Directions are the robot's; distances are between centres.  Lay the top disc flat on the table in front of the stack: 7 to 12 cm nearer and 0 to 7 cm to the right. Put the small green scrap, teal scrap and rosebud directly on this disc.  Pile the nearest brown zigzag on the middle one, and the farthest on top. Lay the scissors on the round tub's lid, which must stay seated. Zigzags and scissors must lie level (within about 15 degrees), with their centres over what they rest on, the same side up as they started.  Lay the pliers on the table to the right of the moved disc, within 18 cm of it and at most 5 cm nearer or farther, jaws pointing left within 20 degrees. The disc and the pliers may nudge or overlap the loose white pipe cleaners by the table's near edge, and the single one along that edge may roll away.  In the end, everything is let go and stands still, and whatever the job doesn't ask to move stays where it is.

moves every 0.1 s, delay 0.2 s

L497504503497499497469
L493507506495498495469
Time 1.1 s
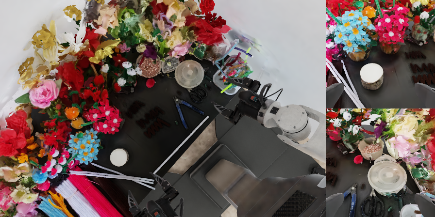C586 R541777286430559540553505585083e640693226 L479775216448557564577499563083e554693128

L486509512492497493481
L484514514489496490500
L481513517489496489500
L481514517488496488500
L481515516487496488500
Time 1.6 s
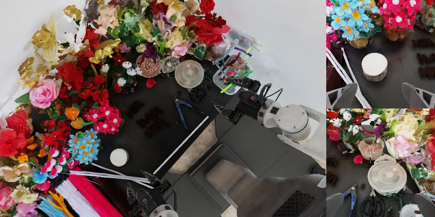C586 R541777286430559540553505585083e640693226 L473782220456575550574499567052e549700136

L481515517488496488500
L482516516488495488500
L482516515488495489500
L489510511493497493500
L491509507494498494500
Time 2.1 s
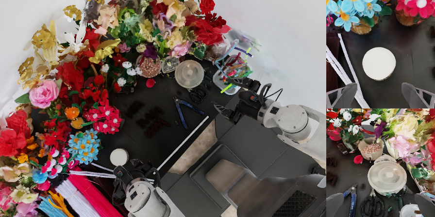C586 R541777286430559540553505585083e640693226 L464790227472592527568499573052e535711152

L493512505492498493500
L488511503491499494500e440496499
L492512501494500496500e461496502
L494510500
L498509500
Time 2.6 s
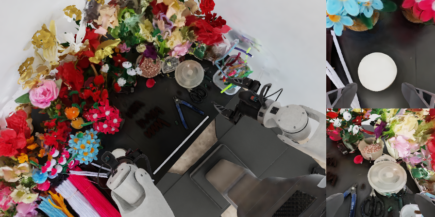C586 R541777286430559540553505585083e640693226 L460795231481596518566499575052e517713157

L497507501
L497506500e486496497
L497505500e484495496
L496504500
L498505501
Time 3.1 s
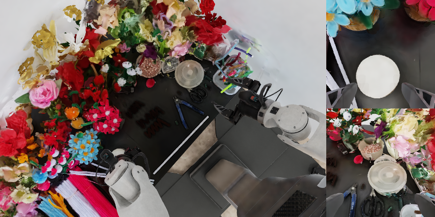C586 R541777286430559540553505585083e640693226 L460798231481597517566500575052e511711157

L498504500
L498502500e491497497
Le491497497
L498499499
hold
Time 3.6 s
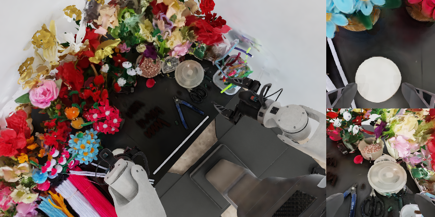C586 R541777286430559540553505585083e640693226 L459800232481597517566500575052e508711157

hold
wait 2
L500502500
L499504501
L497505502500499501500
L496504503
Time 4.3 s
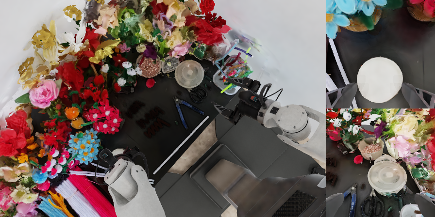C586 R541777286430559540553505585083e640693226 L459800232481597517566500575052e506710157

L499503502e488496499
L498503502e485495498
L495503499
L497504500
L498504500
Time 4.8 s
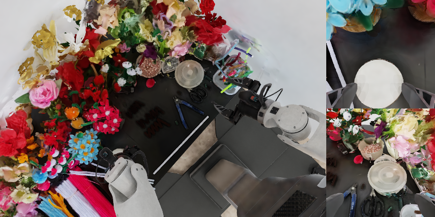C586 R541777286430559540553505585083e640693226 L459802233480597517566500575052e503709158

L498504500
L498503501e491496500
L499502502e490496500
L496501499
L498502499
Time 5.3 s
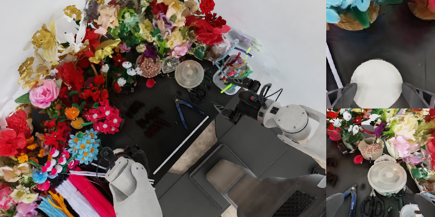C586 R541777286430559540553505585083e640693226 L459804233480597517566500575052e501709158

L498502499
L498501500
L498502500
L500500500
L500500500
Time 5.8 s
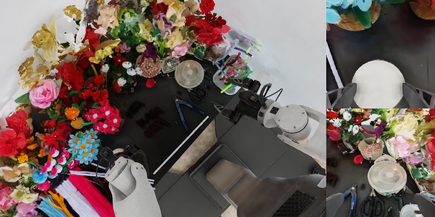C586 R541777286430559540553505585083e640693226 L458805233480597517566500575052e500708158

hold
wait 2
L499500500
L499499500500500499500
L499499500500500499524
L499499500501500500524
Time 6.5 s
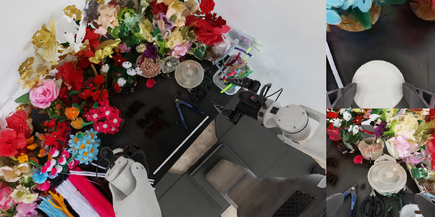C586 R541777286430559540553505585083e640693226 L458805233480597517566500575052e500708159

L499499499500500500514
L499499498
hold
hold
hold
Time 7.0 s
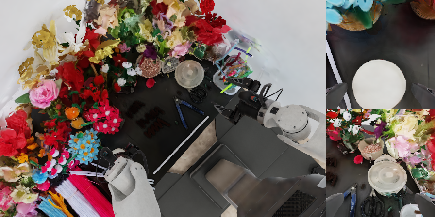C586 R541777286430559540553505585083e640693226 L458805233481597517566500575075e500708158

L499500500
L499501500
L500503500e493497500
L500504500e492497500
L498503499
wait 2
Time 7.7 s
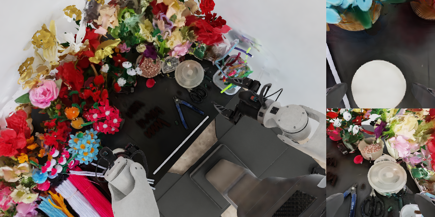C586 R541777286430559540553505585083e640693226 L458805233481597517566500575075e498707159

hold
hold
L500500500501500500479
L500500500501500500479
L501500500500500500487
L502500500500500500495
